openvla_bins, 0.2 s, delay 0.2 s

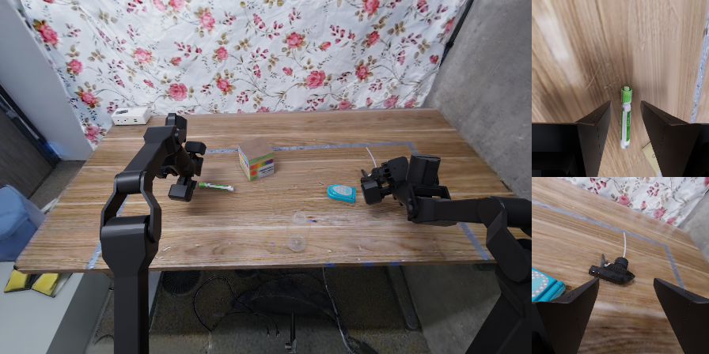R 367 3 746, 12 -29 95, 93 -29 -20, 64. L -222 9 804, 8 41 91, 16 -91 39, 34. Camera 637, -2 -69 -72

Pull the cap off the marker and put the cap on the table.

101 120 107 130 108 153 192 129 132 137 128 128 128 91
